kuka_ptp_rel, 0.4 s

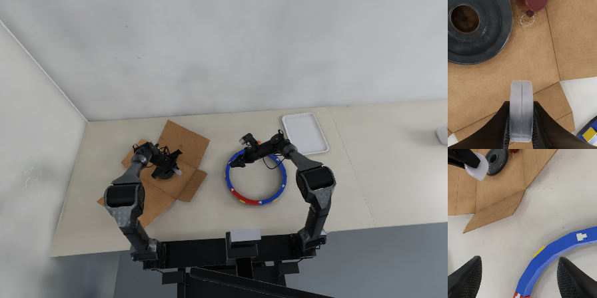R joints 11 111 -70 62 60 -63, 348 -58 141, 0 75 -66, 62 -51 -59, 66. L joints -1 107 -67 -24 53 -21, 355 226 90, 6 -33 -94, 57 -76 30, 16. Camera -99 27 1070, 49 -3 -87, -7 -100 0

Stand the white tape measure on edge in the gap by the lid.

R: PTP_REL {A1 -1.06, A2 -2.09, A3 3.20, A4 -3.89, A5 -0.62, A6 11.81}
R: GRIP(62.6)
L: PTP_REL {A1 2.34, A2 -1.13, A3 1.18, A4 9.47, A5 0.45, A6 -11.86}
L: GRIP(0.0)
